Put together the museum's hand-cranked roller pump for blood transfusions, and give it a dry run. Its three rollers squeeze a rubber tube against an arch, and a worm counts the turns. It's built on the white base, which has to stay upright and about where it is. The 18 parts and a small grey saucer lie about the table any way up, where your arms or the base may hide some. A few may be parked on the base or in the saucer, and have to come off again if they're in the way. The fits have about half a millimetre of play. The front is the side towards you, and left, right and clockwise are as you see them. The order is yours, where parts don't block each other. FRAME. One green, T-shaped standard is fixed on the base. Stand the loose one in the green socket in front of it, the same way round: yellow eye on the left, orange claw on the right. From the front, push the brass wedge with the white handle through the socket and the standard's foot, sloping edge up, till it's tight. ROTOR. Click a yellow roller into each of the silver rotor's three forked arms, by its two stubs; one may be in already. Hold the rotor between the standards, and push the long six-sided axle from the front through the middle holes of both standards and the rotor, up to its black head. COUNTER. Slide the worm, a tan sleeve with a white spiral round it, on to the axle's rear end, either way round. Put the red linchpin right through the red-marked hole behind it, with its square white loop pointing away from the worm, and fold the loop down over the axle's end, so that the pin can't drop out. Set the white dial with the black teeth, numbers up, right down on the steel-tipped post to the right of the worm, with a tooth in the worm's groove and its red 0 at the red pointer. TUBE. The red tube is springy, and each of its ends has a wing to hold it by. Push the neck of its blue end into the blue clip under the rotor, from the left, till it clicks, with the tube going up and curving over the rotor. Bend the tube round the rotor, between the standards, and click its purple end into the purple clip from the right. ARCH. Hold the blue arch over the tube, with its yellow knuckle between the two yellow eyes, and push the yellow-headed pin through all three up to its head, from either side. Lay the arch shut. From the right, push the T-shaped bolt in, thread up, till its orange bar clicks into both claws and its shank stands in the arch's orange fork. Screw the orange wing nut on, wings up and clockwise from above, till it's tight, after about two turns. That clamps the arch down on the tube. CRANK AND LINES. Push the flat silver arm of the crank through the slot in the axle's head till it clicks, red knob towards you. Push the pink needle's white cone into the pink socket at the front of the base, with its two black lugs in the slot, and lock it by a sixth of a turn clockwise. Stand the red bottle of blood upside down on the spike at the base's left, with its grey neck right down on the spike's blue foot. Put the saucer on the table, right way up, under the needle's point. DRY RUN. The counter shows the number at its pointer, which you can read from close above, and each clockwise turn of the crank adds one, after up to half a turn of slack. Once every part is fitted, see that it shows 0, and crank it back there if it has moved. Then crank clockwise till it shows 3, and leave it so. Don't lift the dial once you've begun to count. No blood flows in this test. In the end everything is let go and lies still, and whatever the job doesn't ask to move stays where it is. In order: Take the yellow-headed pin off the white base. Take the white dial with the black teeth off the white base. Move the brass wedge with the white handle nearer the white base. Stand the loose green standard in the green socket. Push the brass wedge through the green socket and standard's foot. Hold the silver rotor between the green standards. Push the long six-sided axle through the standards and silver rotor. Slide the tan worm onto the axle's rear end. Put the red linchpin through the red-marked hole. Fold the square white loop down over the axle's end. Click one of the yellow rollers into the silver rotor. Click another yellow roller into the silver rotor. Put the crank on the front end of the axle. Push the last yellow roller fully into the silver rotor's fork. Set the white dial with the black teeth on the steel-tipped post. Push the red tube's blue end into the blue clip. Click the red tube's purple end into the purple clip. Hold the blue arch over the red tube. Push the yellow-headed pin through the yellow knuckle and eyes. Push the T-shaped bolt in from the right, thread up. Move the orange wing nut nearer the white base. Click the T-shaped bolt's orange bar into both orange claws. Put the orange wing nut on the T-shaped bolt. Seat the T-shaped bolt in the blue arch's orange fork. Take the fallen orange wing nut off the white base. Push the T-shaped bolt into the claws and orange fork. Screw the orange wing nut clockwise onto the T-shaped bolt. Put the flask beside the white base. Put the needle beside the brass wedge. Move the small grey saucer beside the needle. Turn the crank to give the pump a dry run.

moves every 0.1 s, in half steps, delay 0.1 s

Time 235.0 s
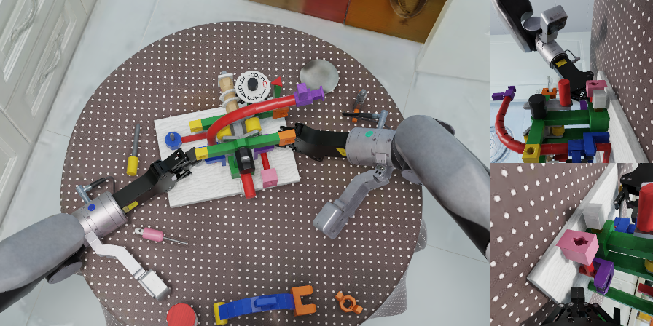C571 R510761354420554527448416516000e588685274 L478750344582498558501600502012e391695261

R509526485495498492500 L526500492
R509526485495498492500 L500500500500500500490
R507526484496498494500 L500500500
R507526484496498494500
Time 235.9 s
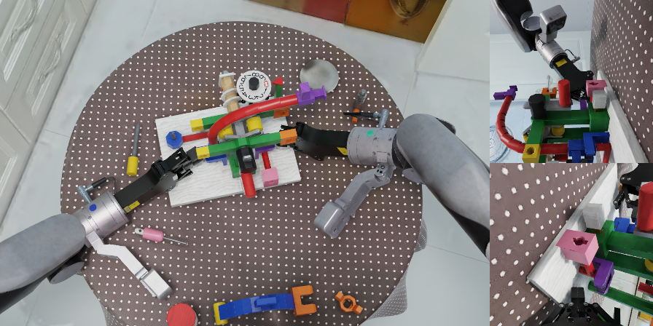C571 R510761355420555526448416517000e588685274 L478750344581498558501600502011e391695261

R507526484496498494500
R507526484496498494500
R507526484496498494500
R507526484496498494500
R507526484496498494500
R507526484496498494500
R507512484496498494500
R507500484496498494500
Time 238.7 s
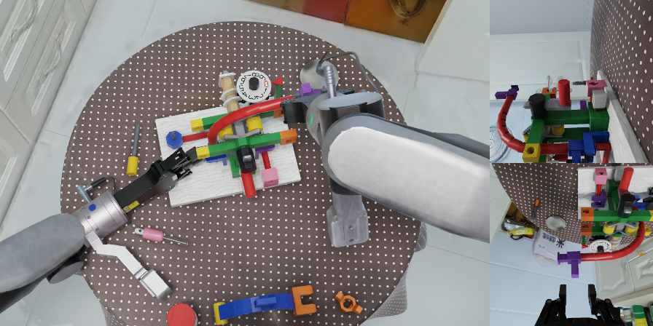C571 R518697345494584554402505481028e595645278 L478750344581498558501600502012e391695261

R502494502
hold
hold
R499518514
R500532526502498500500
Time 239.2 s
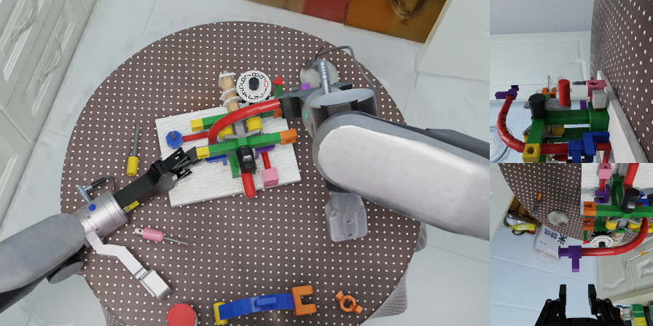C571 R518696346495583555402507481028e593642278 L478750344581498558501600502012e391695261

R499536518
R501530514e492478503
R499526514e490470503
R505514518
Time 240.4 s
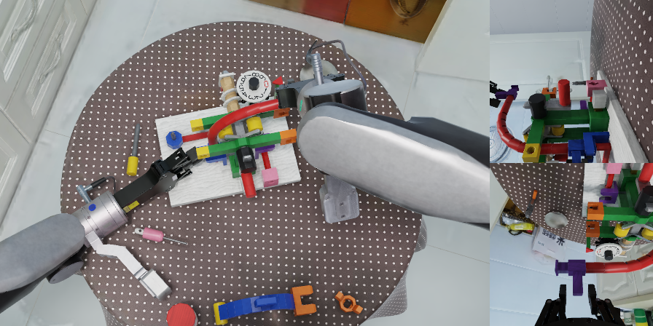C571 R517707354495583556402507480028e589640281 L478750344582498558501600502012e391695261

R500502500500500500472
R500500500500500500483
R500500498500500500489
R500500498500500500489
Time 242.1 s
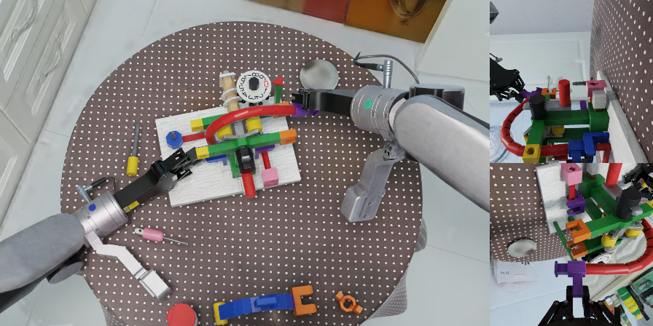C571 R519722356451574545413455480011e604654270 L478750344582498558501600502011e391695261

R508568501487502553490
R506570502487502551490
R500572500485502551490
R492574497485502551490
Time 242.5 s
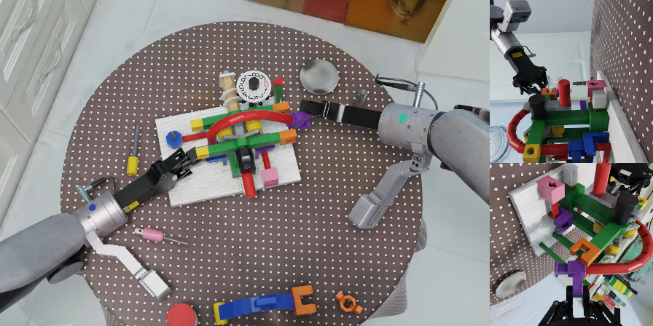C571 R519733357425553540437424485011e604666268 L478750344582498558501600502011e391695261

R490570497485502551490e457586511
R486562495485502551490e443590514
R486548495489502539490
R488536495492500527490
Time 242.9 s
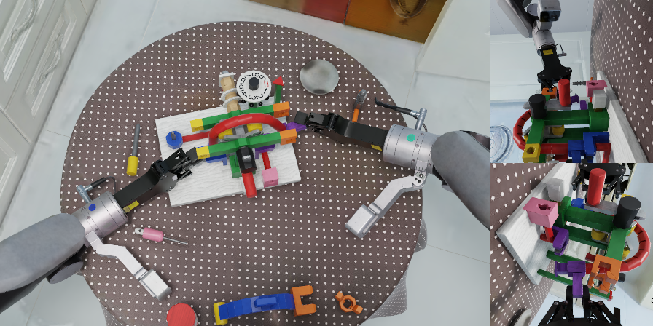C571 R517744356411526537469405492011e596680270 L478750344582498558501600502011e391695261

R494518498495500512490
R498512498
hold
hold
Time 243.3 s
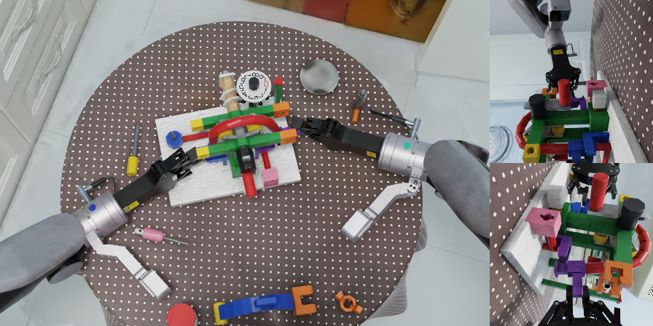C571 R516747356409519536478403495011e591686272 L478750344582498558501600502011e391695261

hold
hold
R500506500498500506490
R498508498497498514490
R494510498495498514490
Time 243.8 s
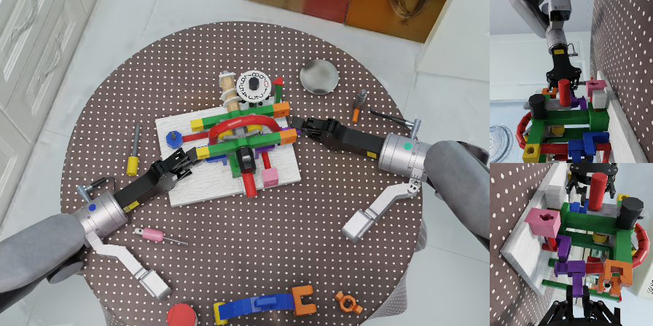C571 R516747356408516536481402496011e590687272 L478750344582498558501600502011e391695261

R494510498495500512490
R496508498497500512490
R496508498497500512490
R494508498497500510490
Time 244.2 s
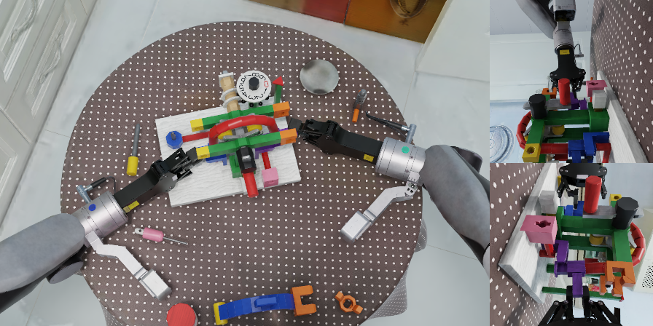C571 R515748355407508535491400498011e584691273 L478750344582498558501600502011e391695261

R494506498499500510490
R492506499499500508490
R490506499499500508490
R486504497498500506490
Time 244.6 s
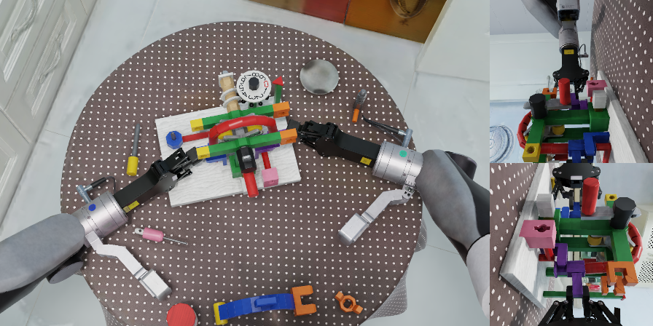C571 R514749355406502535498400500011e578695274 L478750344582498558501600502011e391695261

R482504497
R482504497
R482504497
R484502493
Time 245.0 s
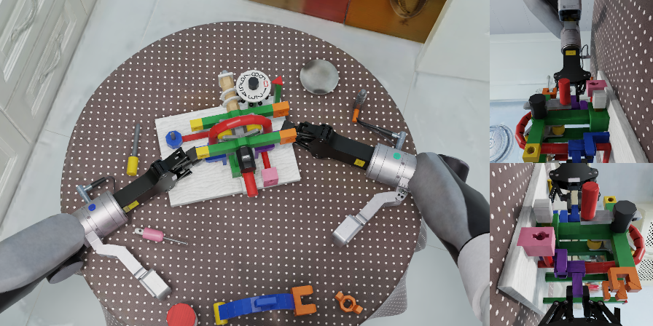C571 R512750355406500535500400500011e576696274 L478750344581498558501600502011e391695261

R485500491
R485500489
R487498487
R487498489e505508492
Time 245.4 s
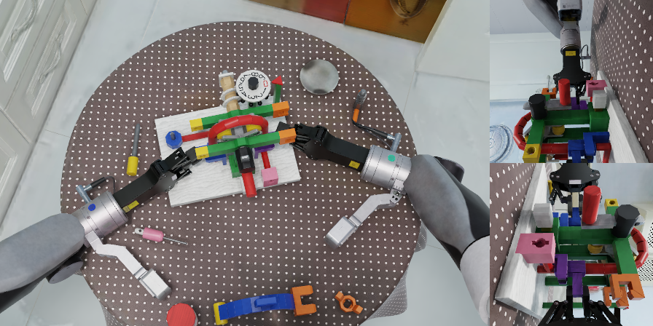C571 R510750354407501536499400500011e578695273 L478750344581498558501600502011e391695261

R487500491e497510492
R487500491
R487500491
R487500491
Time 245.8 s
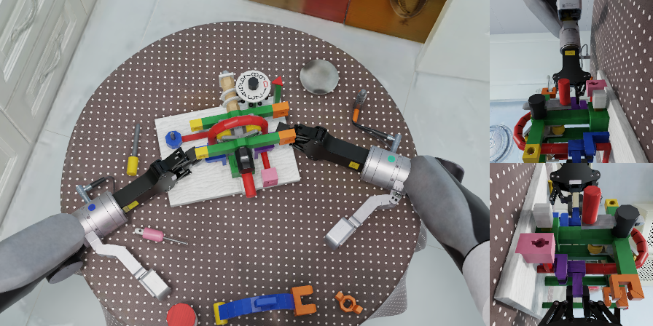C571 R510749354407501536499400500011e579696272 L478750344581498558501600502011e391695261

R487500491
R487500491
R487500491
R492500495
R498500498
R500500502
R504500506
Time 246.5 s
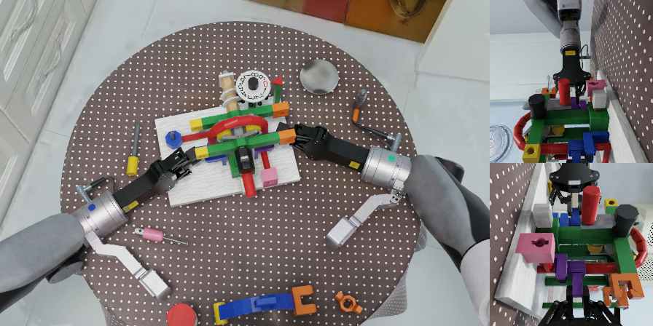C571 R510749354407500536500400500011e578697272 L478750344581498558501600502011e391695261

R502500504
hold
hold
hold
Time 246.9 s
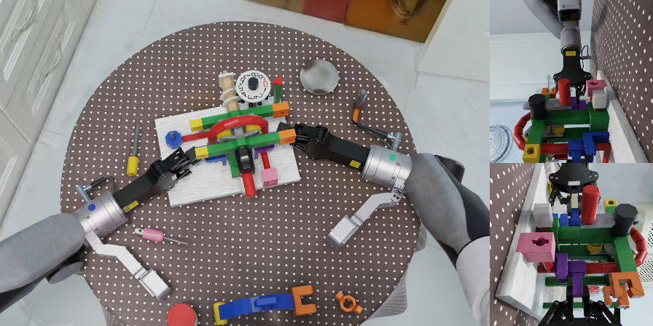C571 R510750354406500535500400501011e576697273 L478750344581498558501600502011e391695261

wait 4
R500498502500502502515 L502500500500500500515
R500498502500502502515 L502500500500500500515
R500498502500500502512 L500500500500500500513
hold
R496498498
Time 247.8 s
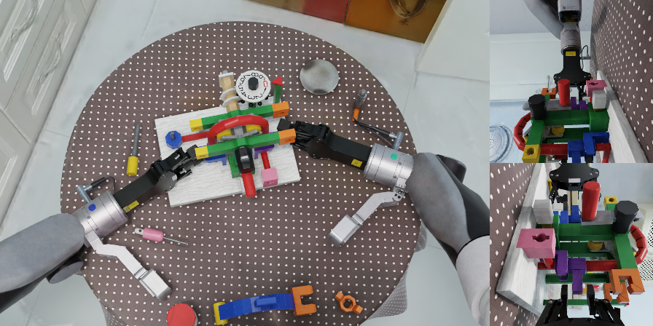C571 R511750355406500535500400500024e576697273 L478750344581498558501600502025e391695261

R496496498
R496496498
hold
hold
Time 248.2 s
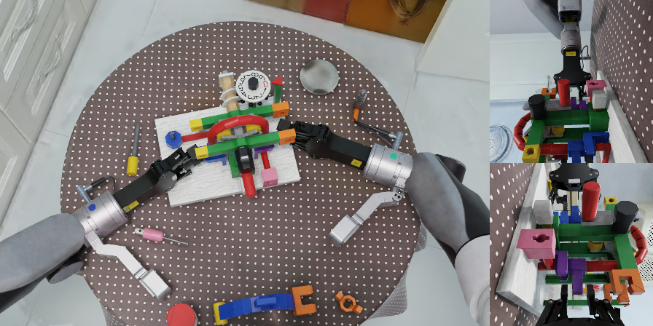C571 R511750355406500535500400500024e577697273 L478750344581498558501600502026e390695261

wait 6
R520500493 L483500487
R541500485 L464500474
R560504468492502495500 L452504467499500510500
R561506454482502493500 L447506463497502520500
R546502437463506490514 L454504477497506544508
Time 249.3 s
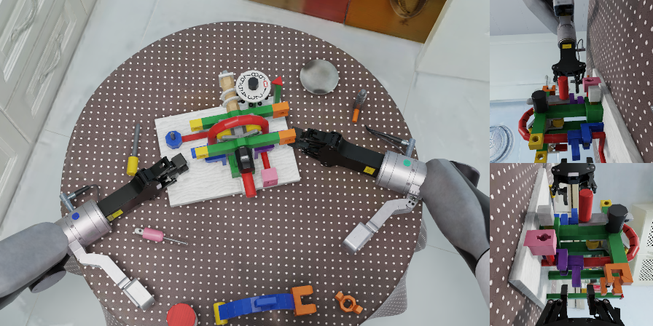C571 R515749351406501534500400503024e582695271 L472750340581500558498600502026e386693258

R521502449465504492514 L476502494498504536508
R509494431457502493510 L482486505501504540506
R507500451467502492500 L492500497498504530500
R510494433459502489500 L480486503499504540500
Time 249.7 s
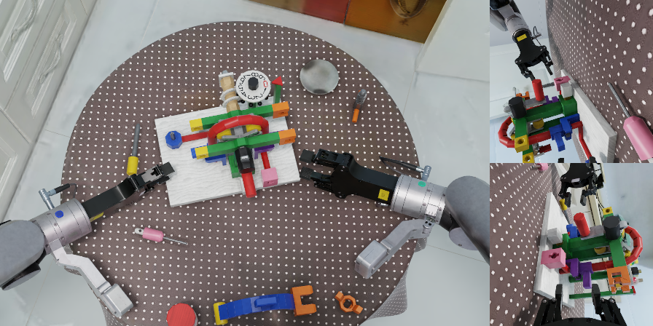C571 R520750339408518535494405532038e602687260 L465751338579527555468595500033e377681255

R506498413439506484500 L476502498494508563500
R511494393431504483500 L470486506499510572500
R511494395431504483500 L474488504499510572500
R509494397431506483500e533458456 L478488501499510570500
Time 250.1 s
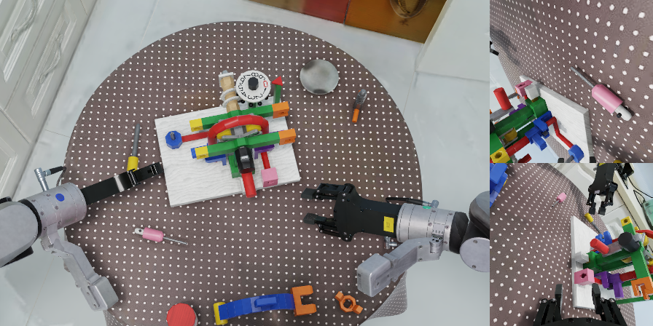C571 R521750323411538526488425565038e612677252 L459753338564558550433575499034e373672254

R507494397431506483500e525470460 L478488501497510570500
R505494397431506483500 L482488501497512570500
R505494395431504483500 L484488503497512570500
R505494422447502487500 L492492503498510554500e540516555
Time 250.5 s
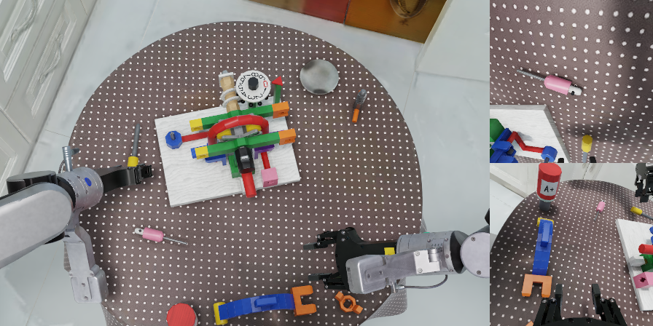C571 R522750299419559501484477596038e617670245 L450752338521587545403522503034e377669263

R504498446463502490500 L502494500498508536500e535516542
R504500474484502495500 L502498500499504516500
R503500492 L506500500
R504502500
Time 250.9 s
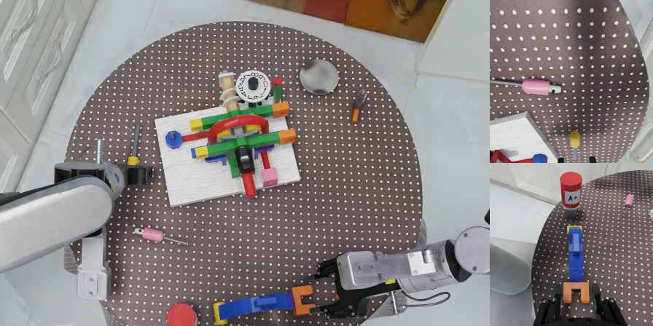C571 R522749289422562489485499599038e617668245 L449751338503590543400500507034e382671270

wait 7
R484516497498500500500
R472528496
R471524492496498502500
R476520494
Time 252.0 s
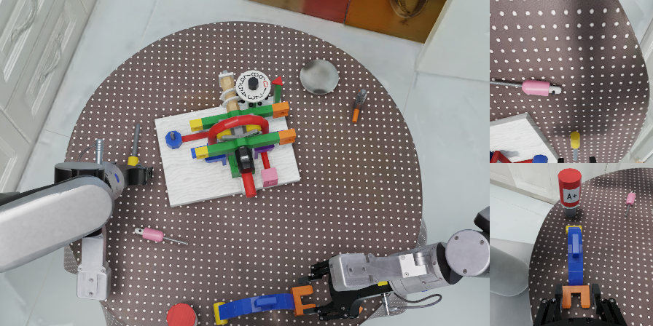C571 R519753289422562489485499599038e616670246 L449752338503590543400500507034e382671270

R476518496
R478516493
R486510497
R488508497
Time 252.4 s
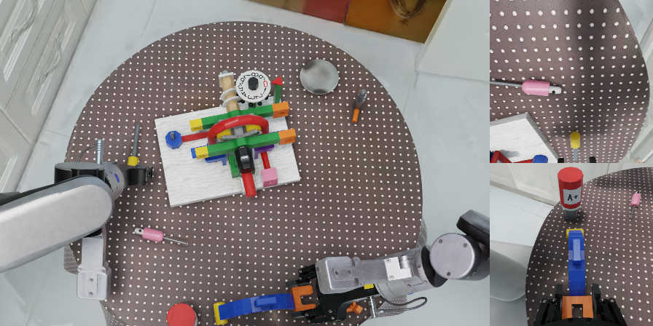C571 R516756288422561488485500599038e615673249 L449752338503590543400500507034e382671270

R488508499
R486510497
R486510497
R486510497
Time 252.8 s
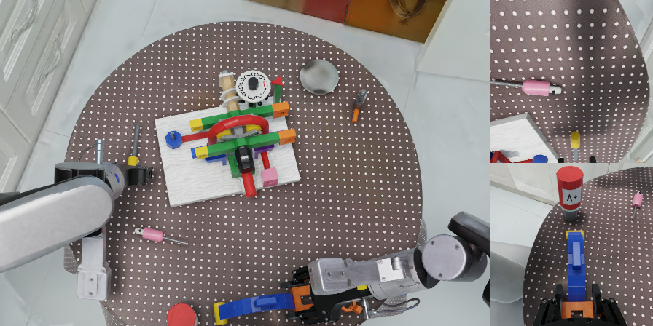C571 R513757288422561488485500599038e614674250 L449752338503590543400500507034e382671270

R492506499500500500462
R496502498500500500462
R498500498500500500474
R498500498500500500479
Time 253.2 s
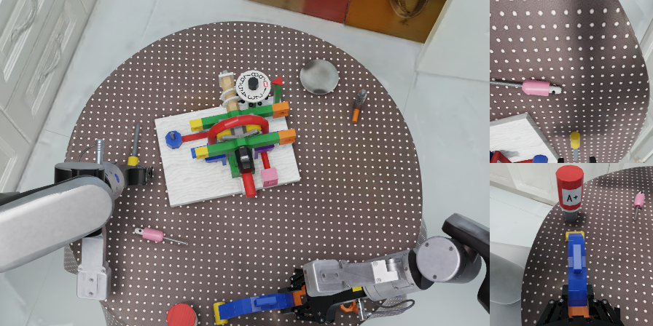C571 R512758288422561488485500599022e613675251 L449752338503590543400500507034e382671270

R498500498500500500479
R500500498498500500479
hold
hold
hold
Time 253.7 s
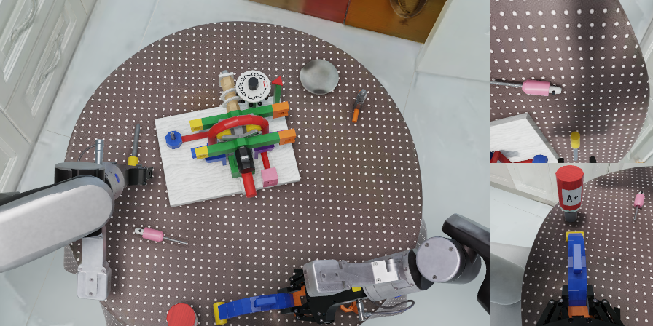C571 R512758288422561488485500599022e613675251 L449752338503590543400500507034e383671271

hold
L501522508500498502500
L501538516
L501536512500498500500
L499530510
L501528510
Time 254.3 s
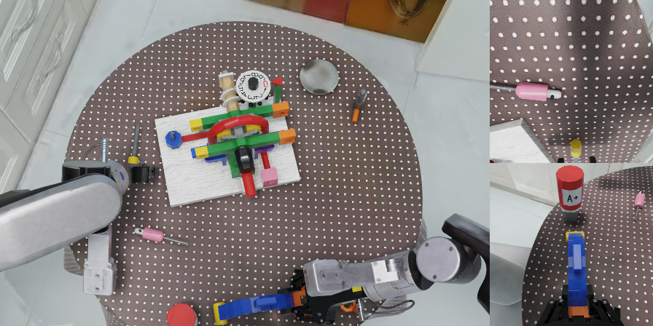C571 R512758288422561488485501599022e613675251 L450757341503590543400500506034e385673272

L501526508502498500500
L500516506
L498514504
L500514506
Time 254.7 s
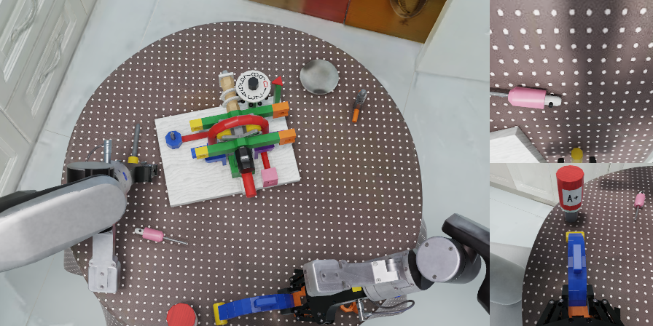C571 R512758288422561488485501599022e613675251 L450761342502590544400500505034e386675273

L500516506
L500514506
L498514506
L498510502
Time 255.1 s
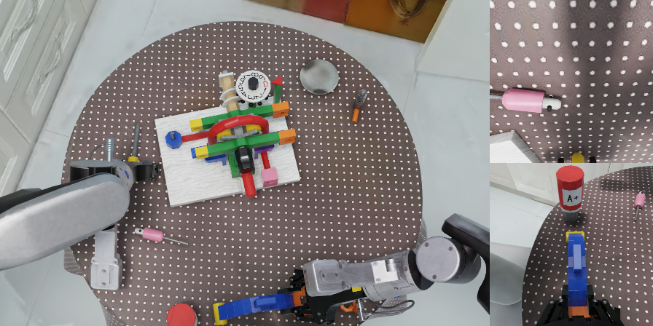C571 R512758288422561488485501599022e613675251 L450764344502590544400500505034e387676274

L498504500500500502466
L500502500500500502466
L500502500500500500478
L498500500500500500485
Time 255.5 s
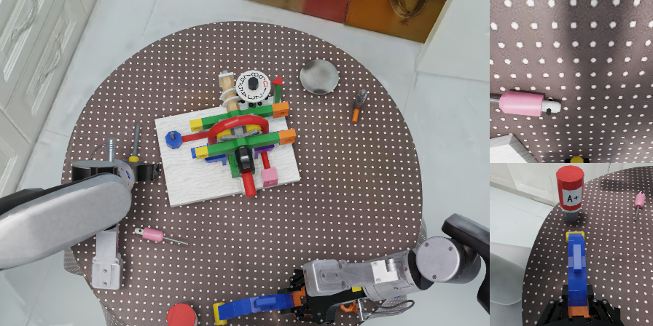C571 R512758288422561488485501599022e613675251 L450765344502590544400500505016e388677274

L498500500500500500485
L496500500500500500485
hold
hold
hold
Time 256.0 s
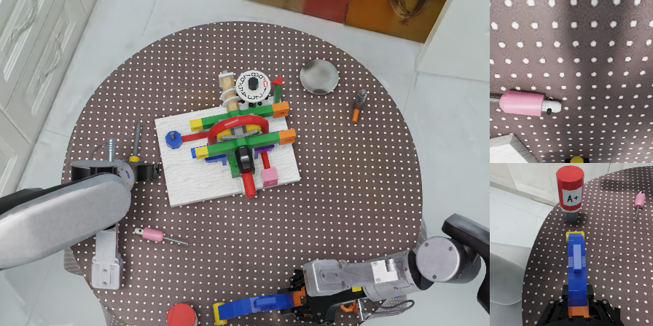C571 R512758288422561488485501599022e613675251 L450765344503590544400500505016e388676274

hold
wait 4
R498478502
R498454502
R494422528504498498490
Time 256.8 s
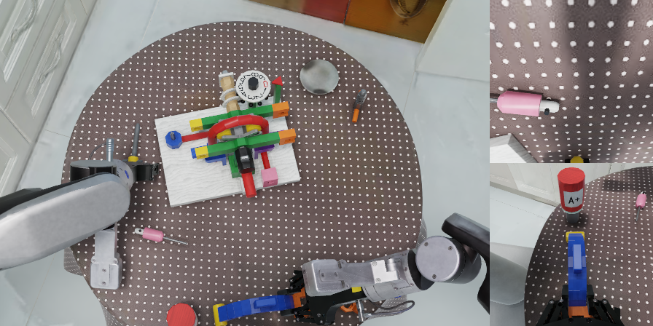C571 R512756287422561487485502599022e613674251 L450765344502590544400500505016e388676274

R493408551506498494490
R485396575507498489490
R483398581505498488490
R478400592507498489490
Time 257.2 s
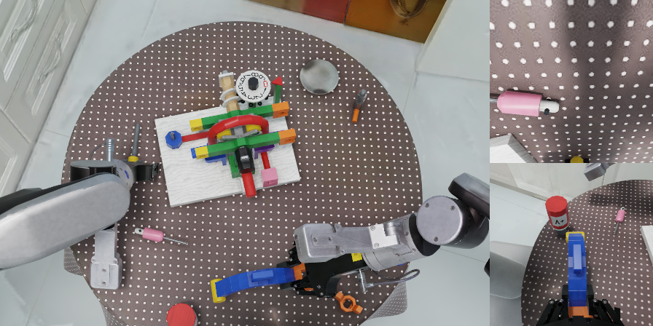C571 R511739297426566486484503599022e613669254 L450765344502590544400500505016e388676274

R478408596507498487490e464486561
R477416602507496486490e453484571 L502476500
R473422606507496486490 L502452498
R473436612509496483490 L515430483504494474490
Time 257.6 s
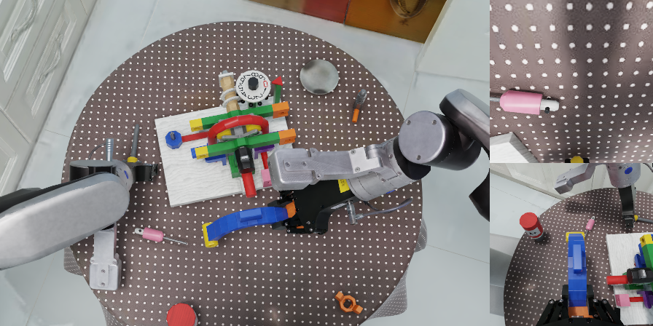C571 R508725312433573486482502598022e607666265 L450764343502590543400500505016e387676274

R472444616509496483490 L524424462507490451490
R470468618507498482490 L528434442508486439490
R470486620507498482490 L544444433509486431490
R474496594505496486490 L559458424507486429490
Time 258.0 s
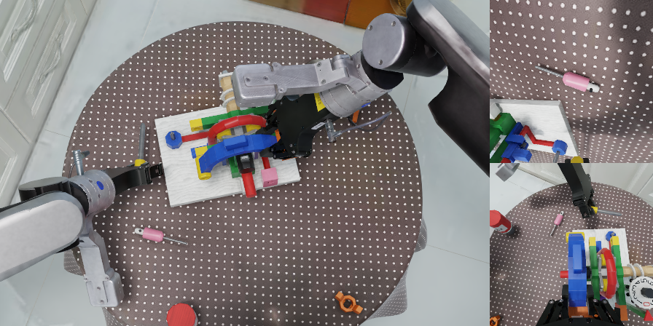C571 R503715338445582488480501598022e589658282 L457748336531581550407536500016e376670260

R480500567503498490490e416468538 L569466423505486429490
R490502535e455472519 L579472421505486427490
R497498514 L577476419505486429490
R500496504 L576484433503488430490
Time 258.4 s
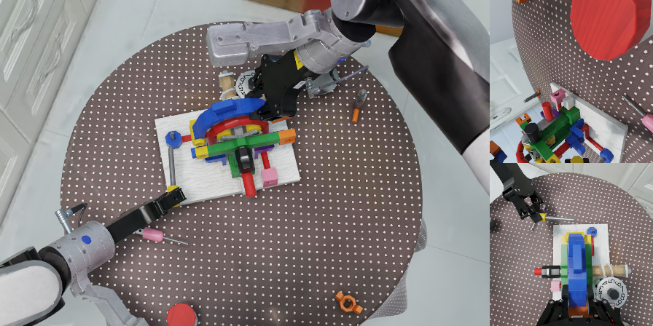C571 R500716349450586489479501598022e574653289 L472738322562551560439579496016e371670248

R498496502 L575488453503488428490
R498498502 L551502487502490446490
Re496478500 L532514506502492464490
Re496478500 L513508513501496482490e518538497
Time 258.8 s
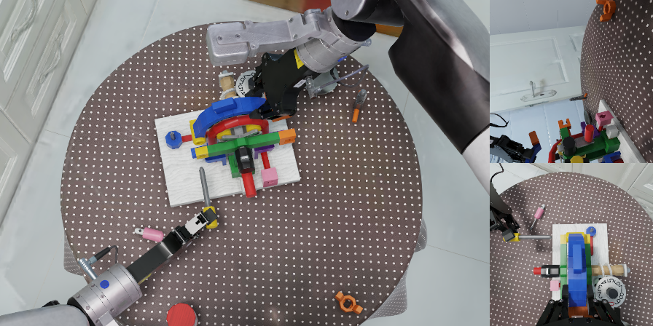C571 R500716349450586488479501598022e574653289 L485735316573518566479598497016e374681248

R504496506 L506504504e506516494
R500496504
hold
hold
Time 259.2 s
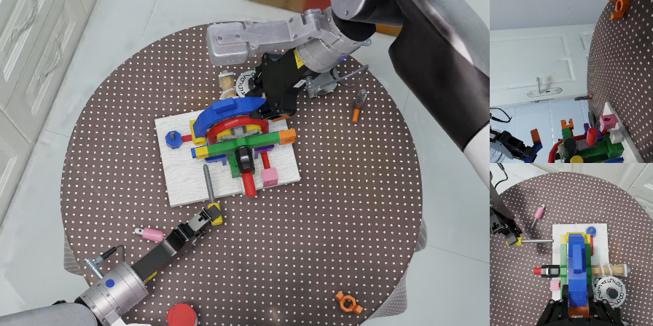C571 R500715349450586489479501598022e574650290 L486736317573514567485599496016e376685247

hold
R500500502
R500504502
R500508500
R500512500
R502512500e496488500
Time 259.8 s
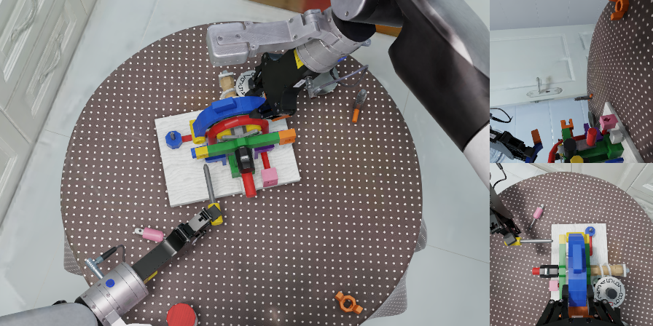C571 R500716350450586489479500598022e574650290 L486736317573514567485599496016e376685247

R502510500e496486500
R504506504
R500506502
R498512500
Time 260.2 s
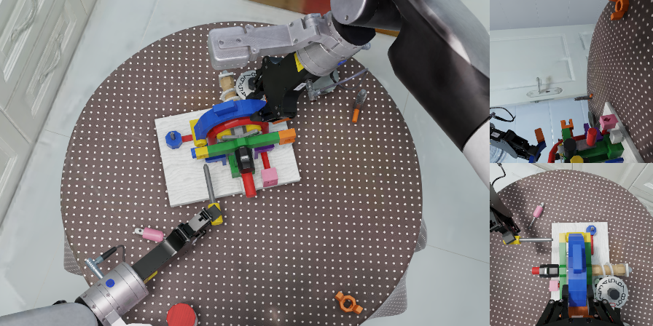C571 R500718350450586489479500598022e573649290 L486736317573514567485599496016e376685247

R500516500
R500516500e494492500
R500512500e494490500
R502508504
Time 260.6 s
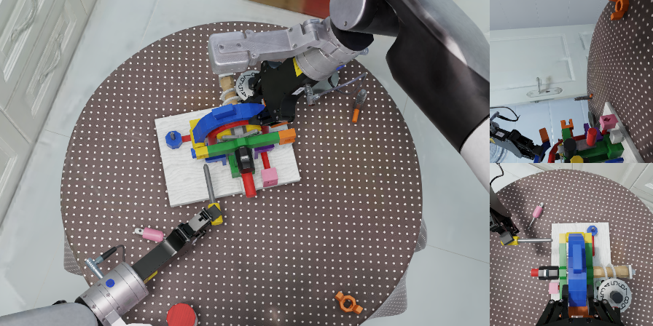C571 R500721349450586489479501598022e573649290 L486736317573514567485599496016e376685247

R500504502
hold
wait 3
R502504500
R502502500
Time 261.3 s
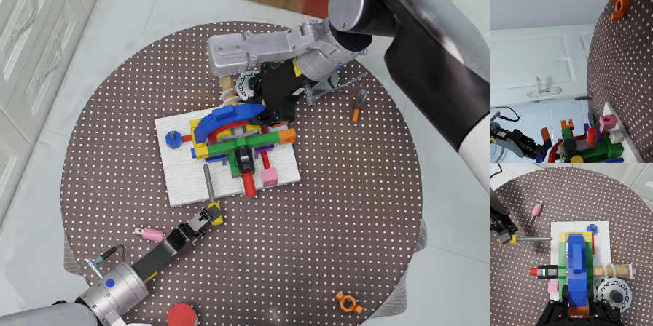C571 R500721349450586489479500598022e573649290 L486736317573514567485599496016e376685247

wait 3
L498500502
L496502504
L497500508
L497498512
